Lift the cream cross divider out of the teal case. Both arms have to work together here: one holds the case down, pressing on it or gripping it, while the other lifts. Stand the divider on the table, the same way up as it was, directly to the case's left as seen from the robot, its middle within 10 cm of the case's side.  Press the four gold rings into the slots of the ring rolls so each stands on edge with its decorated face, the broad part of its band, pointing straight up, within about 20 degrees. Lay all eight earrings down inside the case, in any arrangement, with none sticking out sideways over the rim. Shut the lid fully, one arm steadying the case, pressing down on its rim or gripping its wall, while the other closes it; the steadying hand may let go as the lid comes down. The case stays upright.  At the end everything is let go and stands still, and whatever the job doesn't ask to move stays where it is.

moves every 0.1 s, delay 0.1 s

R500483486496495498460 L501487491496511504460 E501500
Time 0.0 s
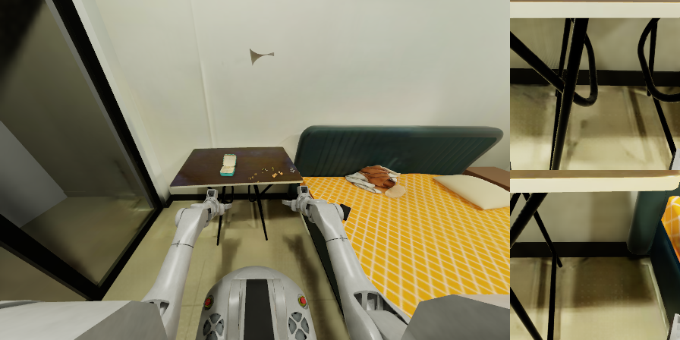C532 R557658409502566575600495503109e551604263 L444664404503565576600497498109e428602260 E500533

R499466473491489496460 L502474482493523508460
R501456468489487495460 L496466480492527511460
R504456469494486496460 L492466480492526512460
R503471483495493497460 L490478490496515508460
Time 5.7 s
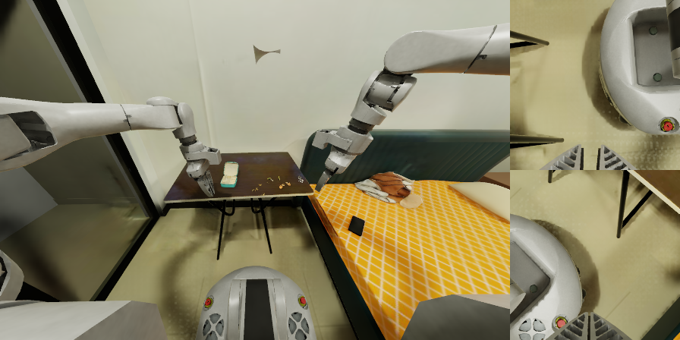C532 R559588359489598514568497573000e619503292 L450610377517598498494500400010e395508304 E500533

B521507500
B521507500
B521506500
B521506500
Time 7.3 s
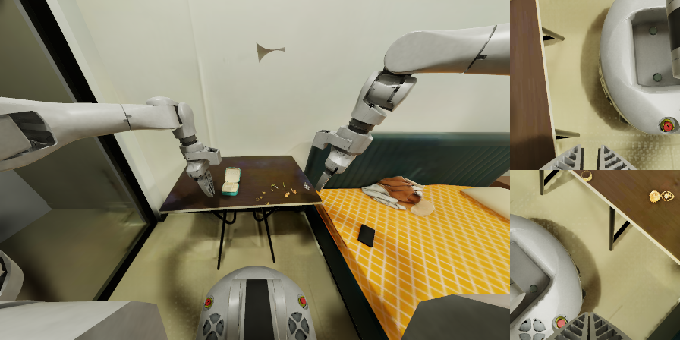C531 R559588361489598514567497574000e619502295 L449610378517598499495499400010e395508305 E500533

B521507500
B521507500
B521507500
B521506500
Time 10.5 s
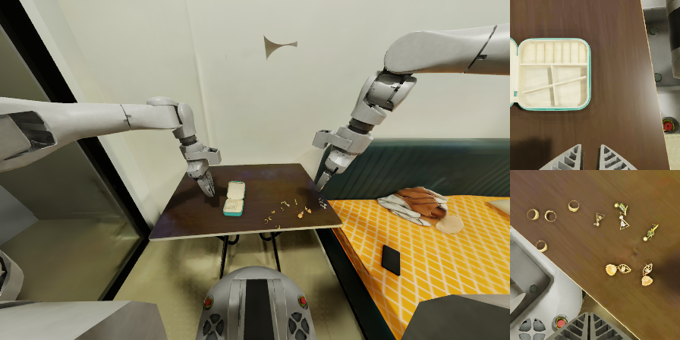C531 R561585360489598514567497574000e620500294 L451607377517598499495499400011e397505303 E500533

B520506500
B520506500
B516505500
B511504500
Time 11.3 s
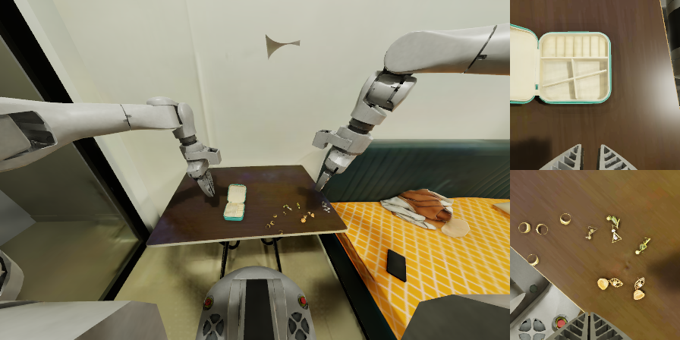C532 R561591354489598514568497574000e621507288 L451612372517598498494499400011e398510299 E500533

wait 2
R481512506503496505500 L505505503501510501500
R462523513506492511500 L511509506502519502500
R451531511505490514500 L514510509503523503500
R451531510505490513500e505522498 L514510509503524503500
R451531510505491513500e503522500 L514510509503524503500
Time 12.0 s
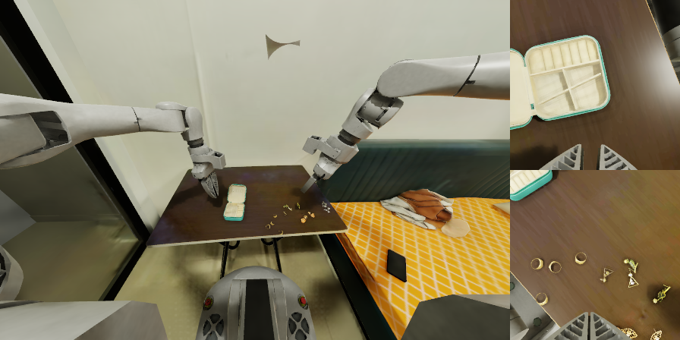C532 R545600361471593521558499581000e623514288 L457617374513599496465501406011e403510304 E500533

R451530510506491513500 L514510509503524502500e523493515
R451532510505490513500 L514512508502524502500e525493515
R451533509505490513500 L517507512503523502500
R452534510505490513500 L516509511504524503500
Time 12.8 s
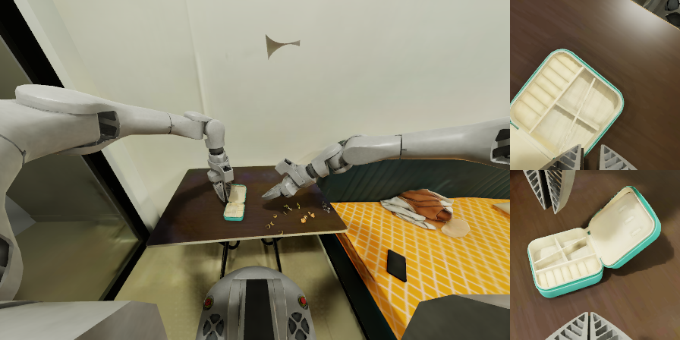C532 R504622375433570524532498595000e617536296 L469627380503600498413502452011e423510315 E500533

R451533509505490512500e477546518 L515512509503524502500
R455537501503492511500 L510518503501519502500
R456533499503492510500 L507519500501515501500e522503506
R465523498503494508500 L504516499501511501500e518499504
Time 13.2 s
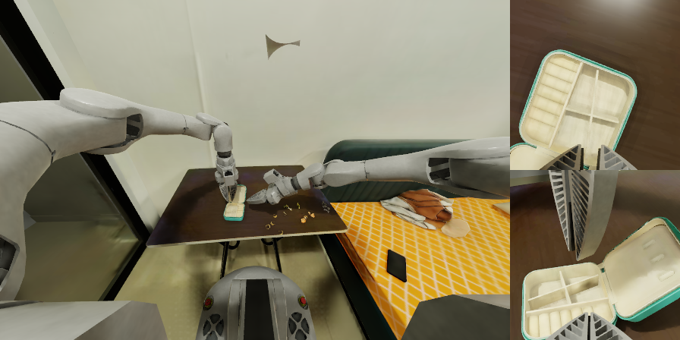C532 R487632378421558520521496598000e609549302 L472634380500600499403500475011e431511318 E500533

R475517496502496505500 L502508503501508501500
R487509496500498502500 L502503503501504500500
R495504497 L501504500
R499501498 L500502500
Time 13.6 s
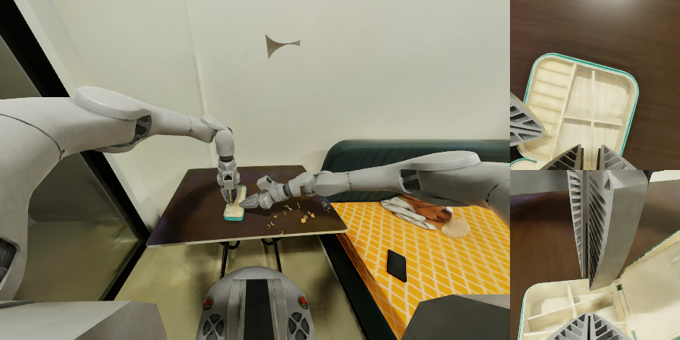C532 R482635377419555518519495598000e605554304 L473635381500600500402500480011e434511319 E500533

R500501499 L499502501
R500501499 L499502501
L499502501
hold
hold
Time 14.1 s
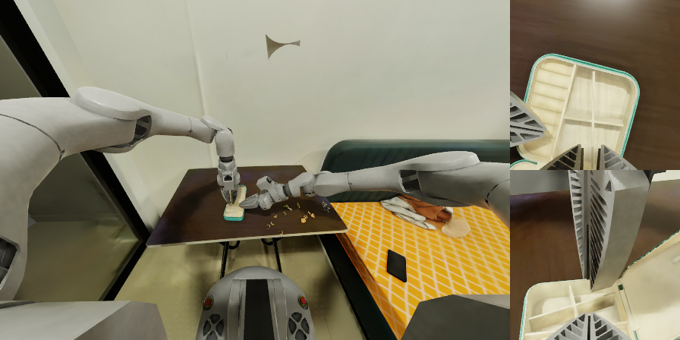C532 R482635377419555518519496598000e605554304 L473635381500600500402500480011e436510319 E500533

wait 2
Le512491500
Le524482499
L506492504e523482498
L503493503
L504496502
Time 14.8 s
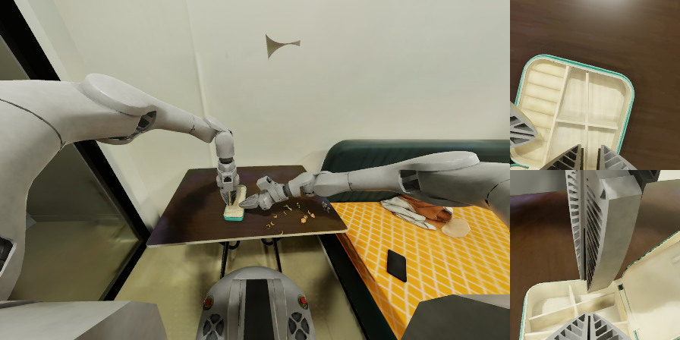C532 R482635377419555518519496598000e605554304 L473636381499600500402499480011e440508319 E500533

hold
hold
L502498501
hold
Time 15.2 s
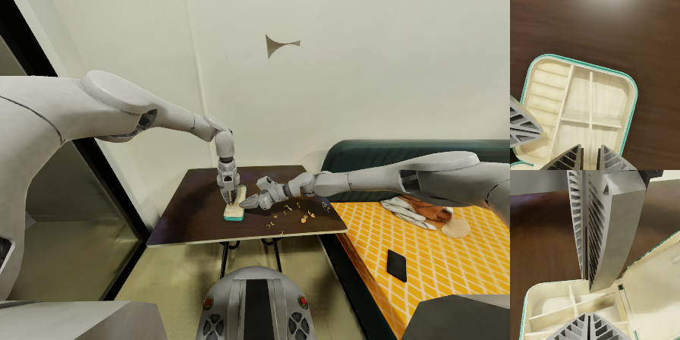C532 R482635377419555518519496598000e605554304 L473635381499600500402500480011e441507319 E500533

hold
hold
R500503499
R500506499
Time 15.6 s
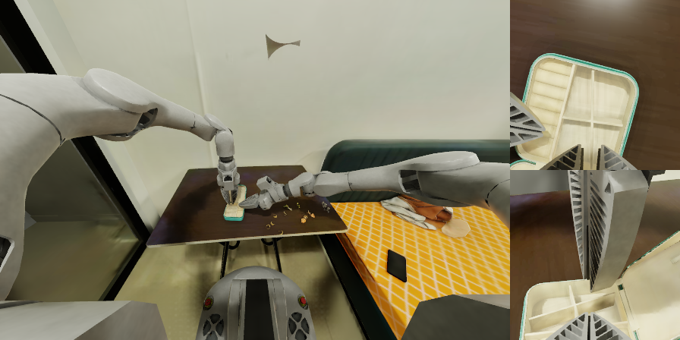C532 R482636377419555518519496598000e604555304 L473635381500600500402500480011e442506319 E500533

R499508499
R499510499
R499508499
R500506499
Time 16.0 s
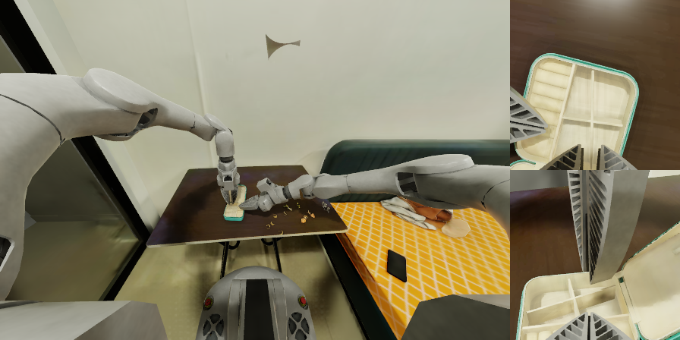C532 R482639377418555518520496598000e604556304 L473635381500600500402500480011e442506319 E500533

R500505499
R500505499
R499504498
R499504498
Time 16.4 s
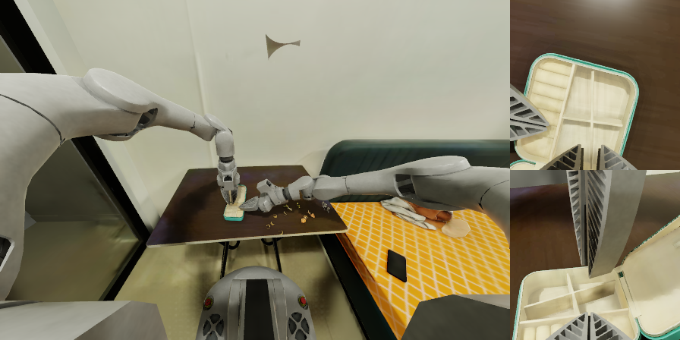C532 R482640377418555518520496598000e603557304 L473635381500600500402500480011e442506319 E500533

R500505499
R500505499
R501504499
R501503498
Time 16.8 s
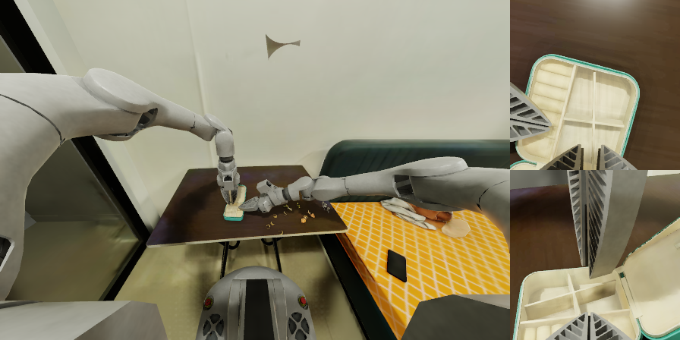C532 R482640377418554518519496598000e603557304 L473635381500600500402500480011e442506319 E500533

R501502498
R501502498
R501502498
R501502498
R501502498
R501502498
R501503498 L500503500
R501503499 L500505499
R501503499 L500506499
R501503499 L499506499
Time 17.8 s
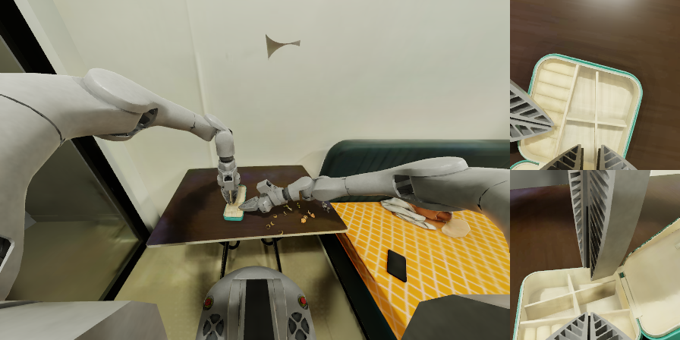C532 R482640377418554519520496598000e603557304 L474636381500600500402500480011e442507319 E500533

R501503499 L498507500
R501503499 L497507500
R501502499 L497508500500499501500
R501502499 L498507500
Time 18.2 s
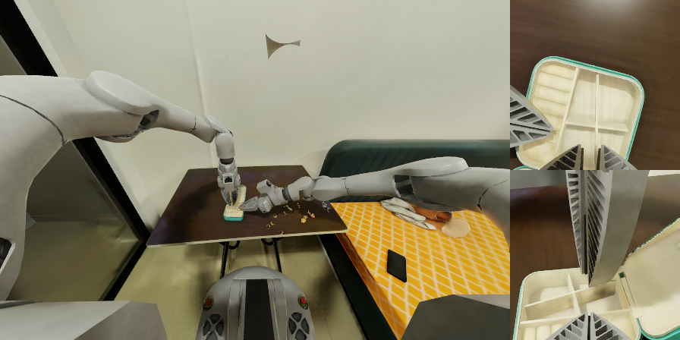C532 R482640377418554519519496598000e603557304 L474638381500600500402500480011e442508319 E500533

R501502499 L498507500
R501503499 L498507500
R501503499 L498508501
R501502499 L497507501
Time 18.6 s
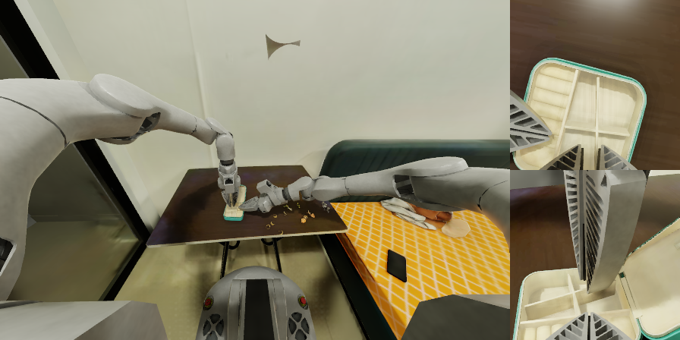C532 R482640377418554519519496598000e603557304 L474639381500600500402500480011e442509319 E500533

R501502499 L497507501
R501502499 L498507501
R501502499 L498508500
R501502499 L498506500
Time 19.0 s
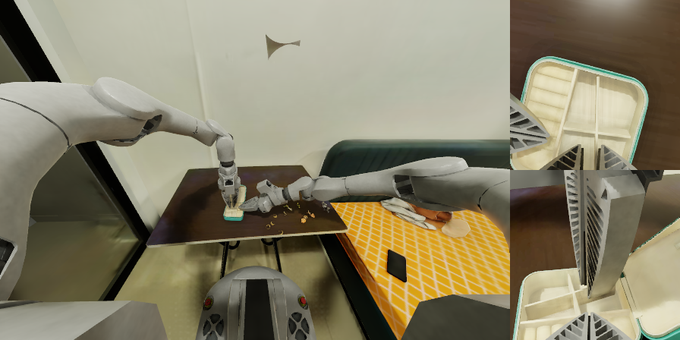C532 R482640377418554519519496598000e603557304 L474641381500600500402500480011e443510320 E500533

R501502499 L497507501
R501502499 L498508501
R501502499 L498508500
R501502499 L498506500
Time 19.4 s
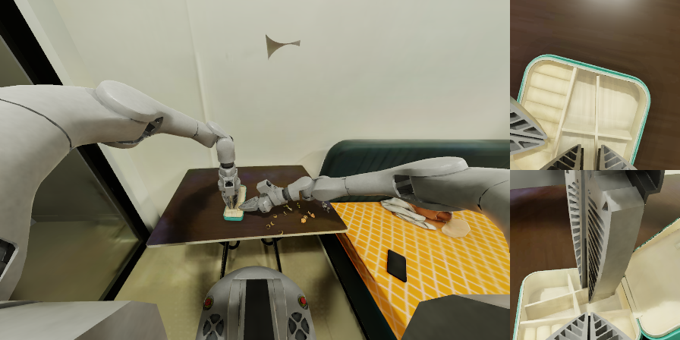C532 R482640377418554519519496598000e603557304 L474643381500600500402500480011e443511320 E500533

R501502499 L497504500
R501502499 L498503500
R501502499 L498503501
R501502499 L498502501
R501502499 L498502501
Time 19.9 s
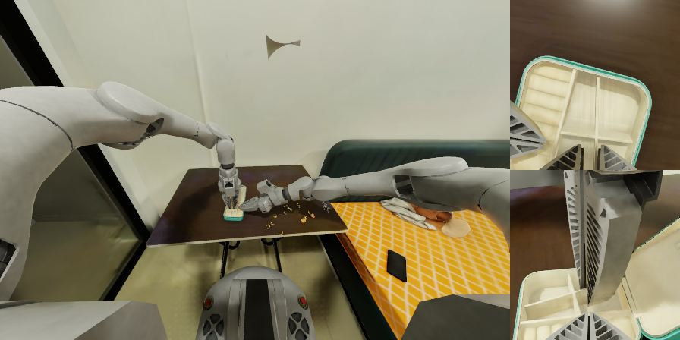C532 R482640377418554519519496598000e603557304 L474643381500600500402500479011e443511320 E500533

R501502499 L498502500
R501502499 L499502500
R501502499
R501502499
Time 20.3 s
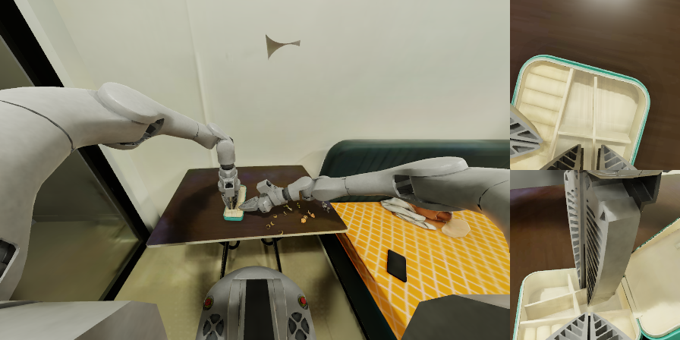C532 R482640377418554519519496598000e603557304 L473644381500600500402500479011e443512320 E500533

R501502499 L500500501500499500495
R501502499 L500500501500499500495
R501502499 L500500500500500500495
R501502499
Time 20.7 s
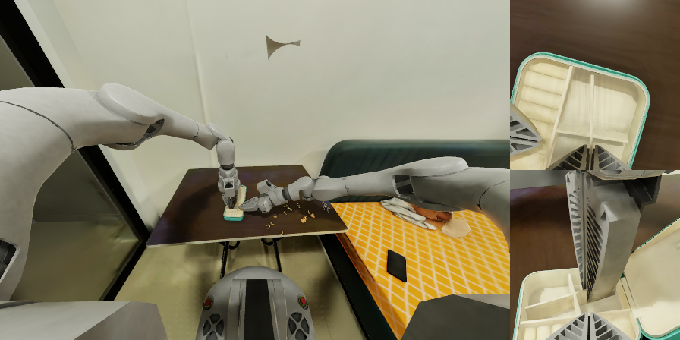C532 R482640377418554519519496598000e603557304 L473644381499600500402500479001e443512320 E500533

R501502499
R501502499
R501502499 L501499499500500500505
R501502499 L501493499
R501502499 L501487499
R501502499 L501483501
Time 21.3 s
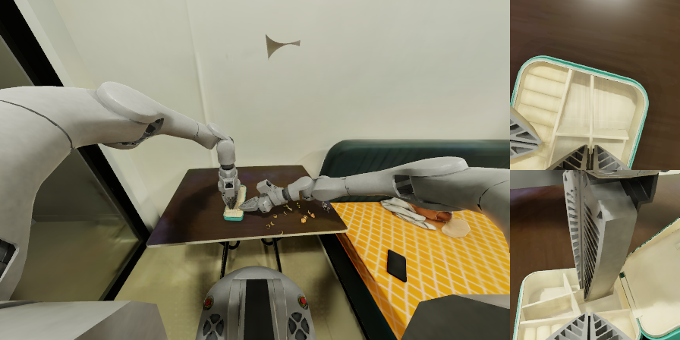C532 R482640377418554518519496598000e603557304 L473642380499600500402499479001e443510320 E500533

R501502499 L500481502
R501502499 L500481501
R501502499 L501481500
R501502499 L501488500
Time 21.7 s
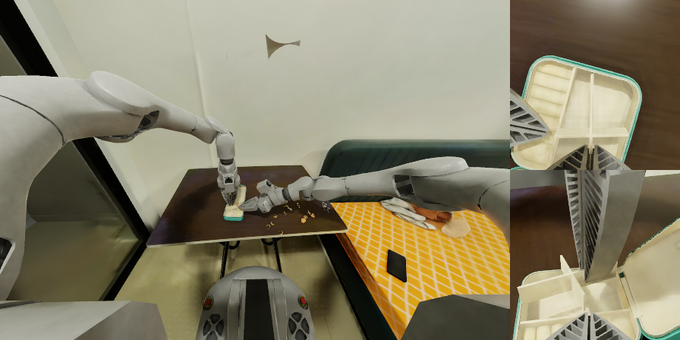C532 R482640377418554518519496598000e603557304 L473636381499600500402499479001e442507319 E500533

R501502499 L500494501
R501501499 L500497500
R501501499 L500498500
R501502499 L500498500
R501502499 L500498500
R501502499
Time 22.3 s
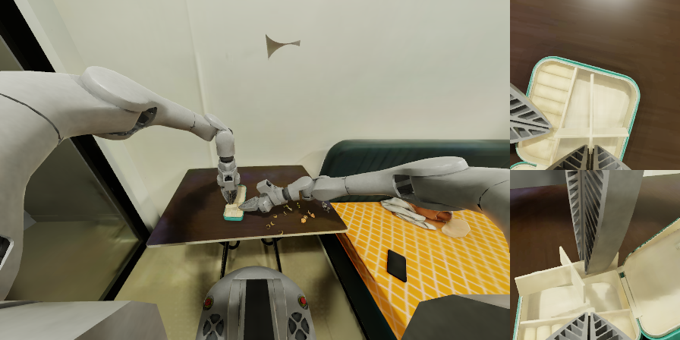C532 R482640377418555518519496598000e603557304 L473635381499600500402499479001e441506319 E500533

R500502499
R501489499500500500526 L482499500
R501476499500500500526 L464499501
R508478499499501492518 L453500502
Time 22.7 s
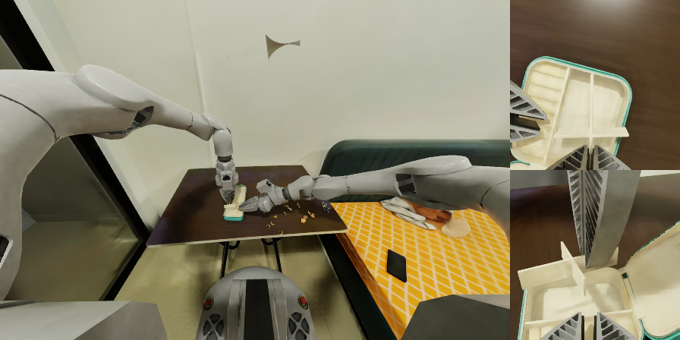C532 R482637376418555518519496598022e604553305 L467634381499600500402499479001e438505318 E500533

R516487498497501483500 L454500502
R518490497496500479500 L463507501
R518489498497500479500 L470513502
R516490497497499480500e485471517 L483520500
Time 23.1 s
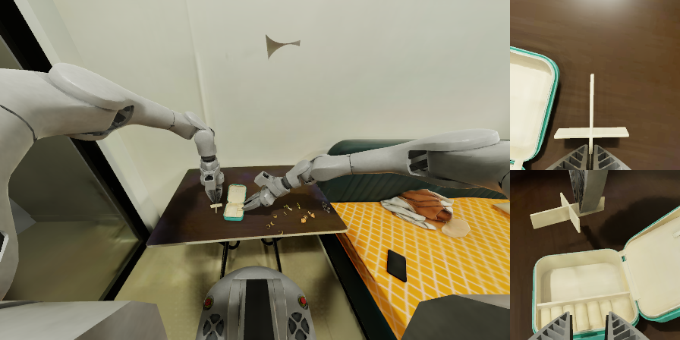C532 R490634374437576515519497598024e603541309 L452636381500600501402500479001e432506317 E500533

R515492496497499481500e480476517 L492525498
R510494495497500485500 L498522498
R507494497498500488500 L498516500
R505494501499500492500 L498511501
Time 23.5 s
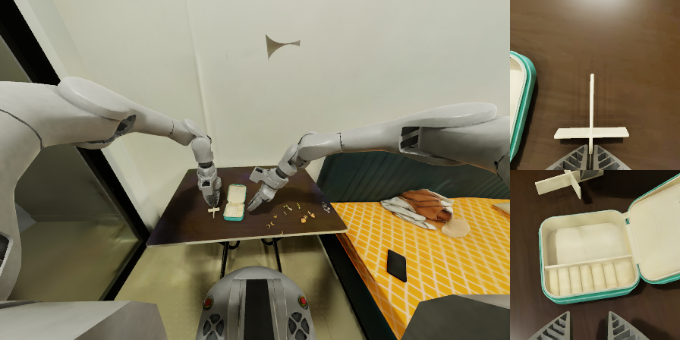C532 R496633372456589511518497598024e597533314 L451643381500600500402500479001e431510318 E500533

R504495501499500493500 L499508501
R501496500500500496500 L499506501
R498496501 L498504502
R497497501 L498503502
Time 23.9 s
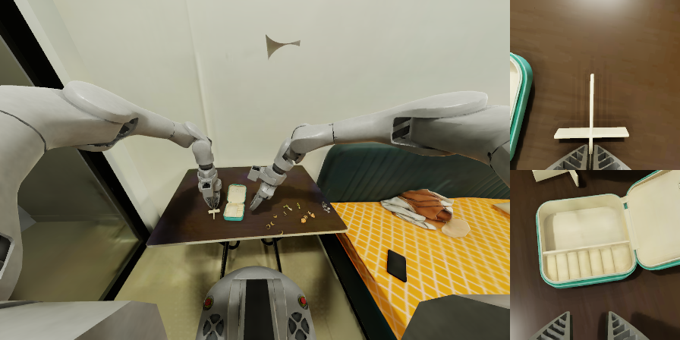C532 R497632372462592511518496598024e593530316 L450644381500600500402500479001e431511318 E500533

R497498500 L499503501
R497498500 L499503500
R497498500 L499502501
R497498500 L499502501
R498498500
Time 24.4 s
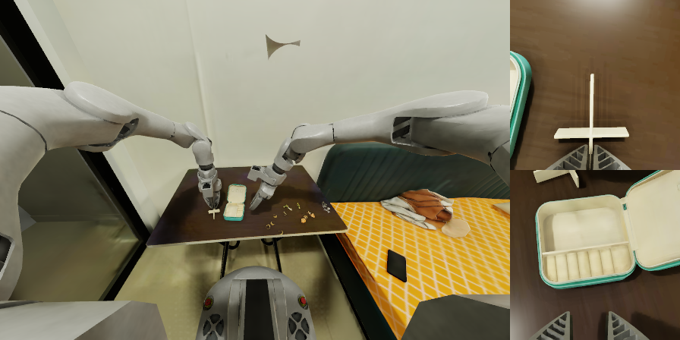C532 R497632372462592511518496598024e593529317 L450645381500600500402500479001e432511318 E500533

hold
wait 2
L500500500500500500517
L500500500500500500517
L500500500500500500512
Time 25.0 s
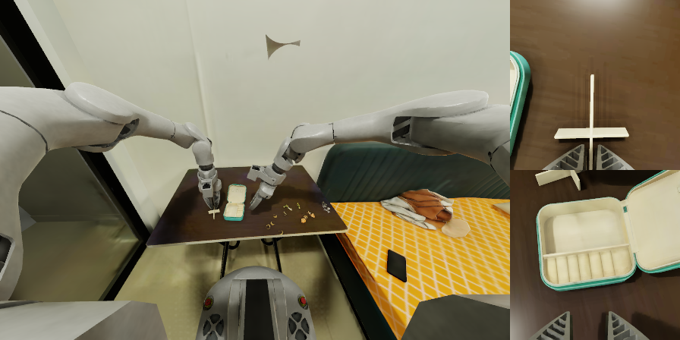C532 R497632372462592511518496598024e593529317 L450645381499600500402500479015e432512318 E500533

hold
hold
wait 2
R507501497499496497500 L500479500
R514502494499492494500 L500458500
